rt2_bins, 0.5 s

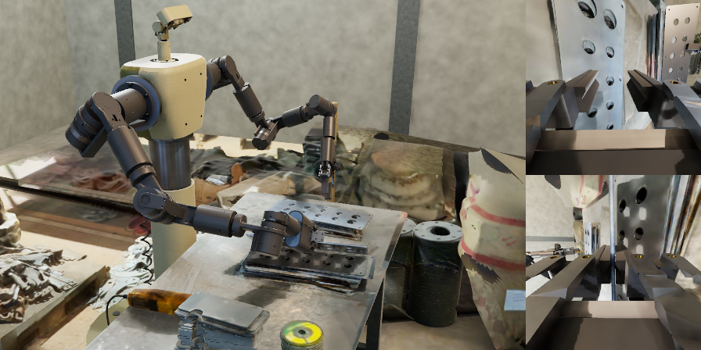R 560 -175 128, 8 82 -57, 7 -58 -81, 4. L 481 262 107, 16 -67 -72, -7 -74 67, 38. Camera 948 -1674 900, -32 88 -34, 94 34 0

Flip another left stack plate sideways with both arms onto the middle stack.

0 129 126 116 129 128 127 192 127 112 118 128 128 128 124
